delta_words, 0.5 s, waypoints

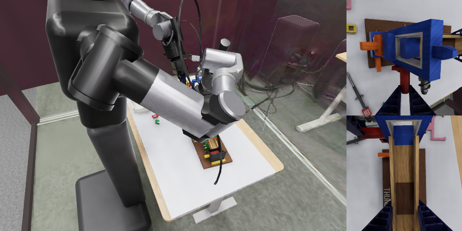R 141 626 693, -11 91 39, 96 0 27, 34. L 58 621 779, 35 85 -38, 24 -48 -85, 13. Camera 821, 0 72 69, 100 0 0

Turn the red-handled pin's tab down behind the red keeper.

R left 1 down 2 tipaway 1 cw 1 tipleft 1 close 10 L right 1 down 4 away 6 tipnear 20 ccw 1 tipright 5 close 13
